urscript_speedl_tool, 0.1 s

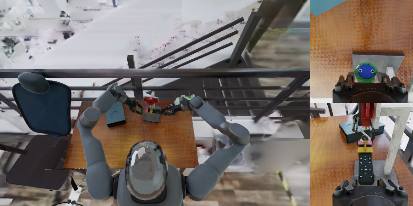R 50 1143 664, -77 63 13, 18 2 98, 37. L -122 1182 696, 65 75 -13, 17 2 98, 52. Camera 1268, -1 84 55, 100 1 0

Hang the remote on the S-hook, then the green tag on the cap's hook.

speedl(in_tool([0.000, 0.000, 0.000, 0.00, 0.00, 0.00]), a=5) # right
rq_move(255) # right
speedl(in_tool([-0.016, 0.002, 0.027, 0.00, 0.00, 0.00]), a=5) # left
rq_move(228) # left
